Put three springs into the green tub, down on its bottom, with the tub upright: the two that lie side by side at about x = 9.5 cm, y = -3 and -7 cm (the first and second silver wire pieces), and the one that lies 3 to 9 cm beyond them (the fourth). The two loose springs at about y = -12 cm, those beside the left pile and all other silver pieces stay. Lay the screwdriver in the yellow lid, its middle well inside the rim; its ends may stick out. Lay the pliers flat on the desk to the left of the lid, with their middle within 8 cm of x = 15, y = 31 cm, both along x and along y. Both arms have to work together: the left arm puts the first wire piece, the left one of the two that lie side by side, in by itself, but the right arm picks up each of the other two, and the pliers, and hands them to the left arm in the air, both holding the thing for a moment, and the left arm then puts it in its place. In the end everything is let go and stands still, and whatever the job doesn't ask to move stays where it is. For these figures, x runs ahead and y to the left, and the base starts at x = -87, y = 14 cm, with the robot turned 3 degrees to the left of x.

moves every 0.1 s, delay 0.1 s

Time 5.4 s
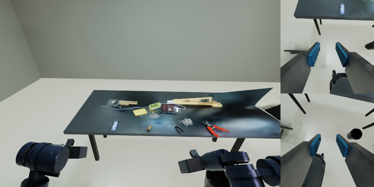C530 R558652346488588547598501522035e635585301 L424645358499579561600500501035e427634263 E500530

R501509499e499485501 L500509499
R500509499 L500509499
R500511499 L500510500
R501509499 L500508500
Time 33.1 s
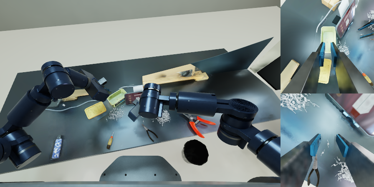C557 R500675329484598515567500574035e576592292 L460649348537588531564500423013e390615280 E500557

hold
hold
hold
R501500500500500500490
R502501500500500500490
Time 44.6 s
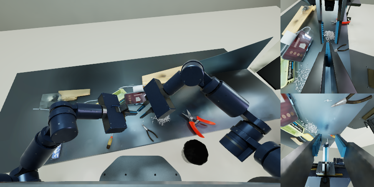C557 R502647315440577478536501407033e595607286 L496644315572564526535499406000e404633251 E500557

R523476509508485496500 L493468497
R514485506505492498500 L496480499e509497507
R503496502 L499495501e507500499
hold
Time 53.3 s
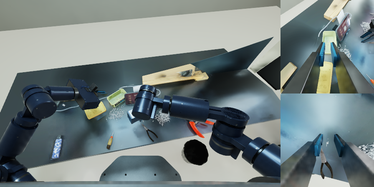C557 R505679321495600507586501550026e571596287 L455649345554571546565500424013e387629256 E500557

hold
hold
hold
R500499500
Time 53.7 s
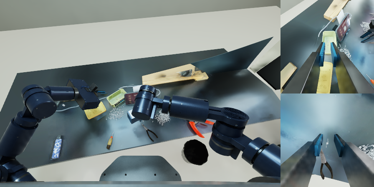C557 R505679321495600507586501550026e571596286 L455649345554571546565500424013e387629256 E500557

R501498500
R501498499
hold
hold
hold
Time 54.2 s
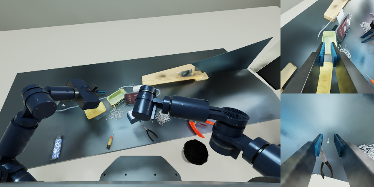C557 R505679321495600507586501551026e571596287 L455649345554571546565500424013e387629256 E500557

hold
R500500500500500500489
R500500500500500500489
R500500500500500500482
R500500500500500500484
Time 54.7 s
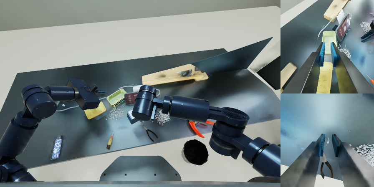C557 R505679321495600507586501551008e571596287 L455649345554571546565500424013e387629256 E500557

hold
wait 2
R500490500497507501500
R499480499493514502500
R499482499492515503500
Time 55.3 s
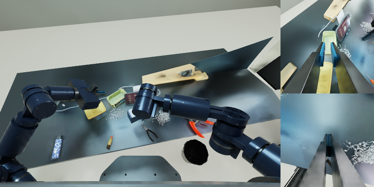C557 R505676320494600503590504544000e571595287 L455649345554571546565500424013e387629256 E500557

R498488499492515503500
R499491498492516503500
R498491498492516503500
R498491498493515503500
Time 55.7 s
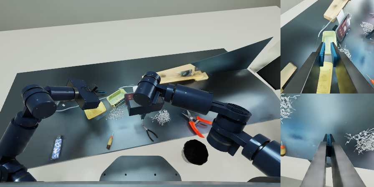C557 R504671320489599493597512521000e571593289 L455649345554571546565500424013e387629256 E500557

R498491498493515503500
R499491498492515503500
R499491498492516503500
R498491498492516503500
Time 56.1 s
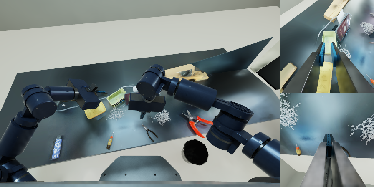C557 R503667318482597485598517496000e573592290 L455649345554571546565500424013e387629256 E500557

R498491498492515503500
R499491498492515503500
R499491498492515503500
R498492498492515503500
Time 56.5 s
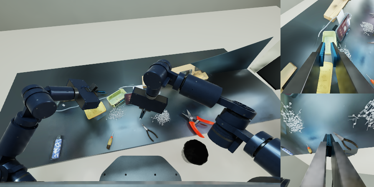C557 R503663318474594479594519471000e576593291 L455649345554571546565500424013e387629256 E500557

R498492499492515502500
R499491499492515503500
R499490498493516503500e511512496
R499492498493516503500e510513495
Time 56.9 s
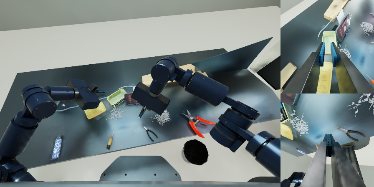C557 R502659317465590475583518448000e580595291 L455649345554571546565500424013e387629256 E500557

R498492497492515503500
R499492498492515503500
R499491498492515503500
R499491499492515503500
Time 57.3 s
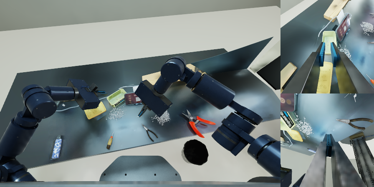C557 R501656316455585474568514428000e585600290 L455649345554571546565500424013e387629256 E500557

R498492499493515503500
R498492498493515503500
R499492498492515503500
R499492499492516503500
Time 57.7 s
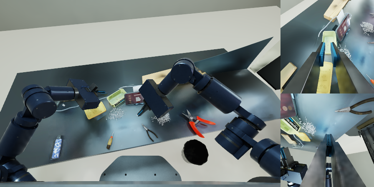C557 R500652315445580476549507413000e589605287 L455649345554571546565500424013e387629256 E500557

R499491499492516503500
R500495499496508502500
R500499499
hold
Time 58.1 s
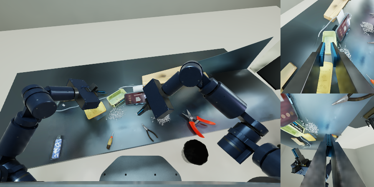C557 R500649315439576479533500406000e593609284 L455649345554571546565500424013e387629256 E500557

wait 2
L513500491500504500500e504501499
L544500469500511499500e515505495
L574497446501519497500e527509489
L586489432503522494500e534510484
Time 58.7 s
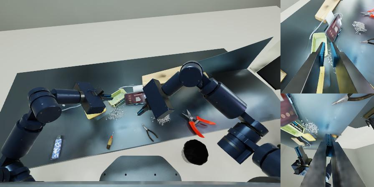C557 R499649315439576479533500406000e593609284 L468649336560570539555500417013e391630255 E500557

L576483435503520493500e532508484
L548485456502513495500e522504490
L519493483501505498500e509501496
L504499497
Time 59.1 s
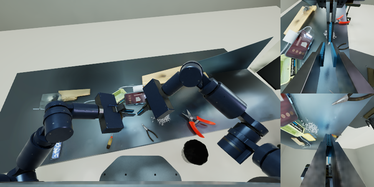C557 R499649315439576479533500406000e593609284 L494644314573564526534499406013e402633250 E500557

hold
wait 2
L501502502
L503504504
L505505504
